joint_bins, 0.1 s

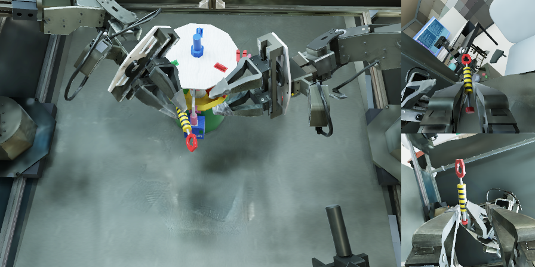R joints -7 -14 38 -62 -39 -22, -70 -11 328, -47 88 -6, 20 17 97, 32. L joints 19 -7 30 -89 69 159, -75 51 308, -79 -59 -16, -31 61 -73, 12. Camera -374 3 836, 44 2 -90, 3 -100 -1

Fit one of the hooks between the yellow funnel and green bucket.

129 130 126 128 128 128 127 128 128 127 128 128 129 0
